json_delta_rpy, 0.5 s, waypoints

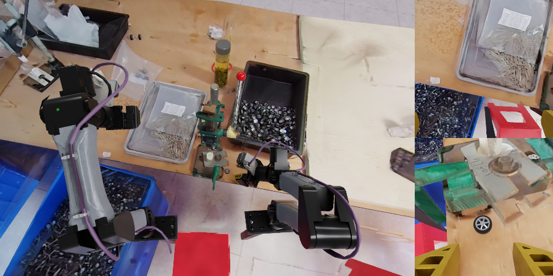R 191 -113 36, 33 76 -56, 90 -43 -5, 40. L 277 268 325, 50 -2 -87, -3 -100 1, 93. Camera -93 22 884, 46 -3 -89, -6 -100 0

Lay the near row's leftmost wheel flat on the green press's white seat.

{"right": {"position": {"x": 2.3, "y": 6.3, "z": 8.7}, "rotation": {"roll": 2.3, "pitch": -3.4, "yaw": 2.6}, "grip": 0.42}}
